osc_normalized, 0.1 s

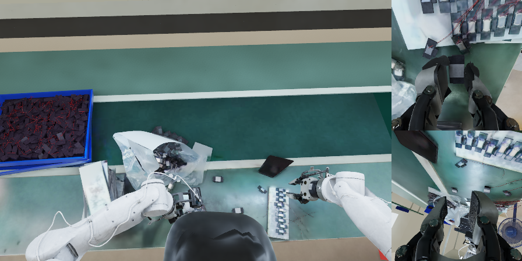R 441 -332 130, 28 43 -86, -96 7 -28, 31. L 358 88 58, 6 -25 -97, -98 -20 0, 19. Camera 76 20 1224, 48 1 -88, 3 -100 1

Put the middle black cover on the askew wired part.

[0.000, 0.000, 0.000, 0.000, 0.000, 0.000, 0.47, -0.011, -0.035, 0.002, -0.002, -0.002, 0.007, 1.00]
